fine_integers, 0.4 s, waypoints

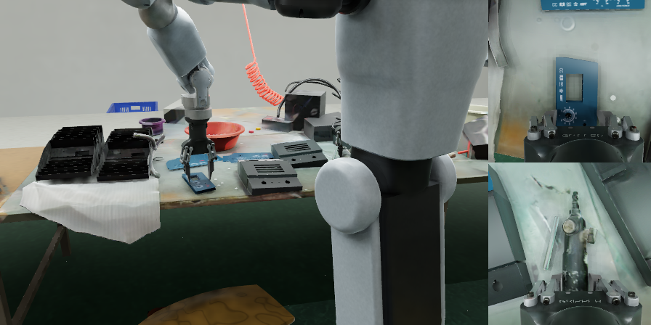R 428 -302 21, 17 -13 -98, -58 -82 0, 38. L 506 198 20, 0 1 -100, -10 -100 -1, 60. Camera -522 625 449, 82 -46 -32, -49 -87 0
42839,-30217,2076,29133,-9286,3099,3752,50609,19794,1951,-31308,1538,9,6035

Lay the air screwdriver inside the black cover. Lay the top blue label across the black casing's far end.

42736,-30832,6464,29141,-9264,3299,0,50335,15459,5982,-31356,141,-52,5482
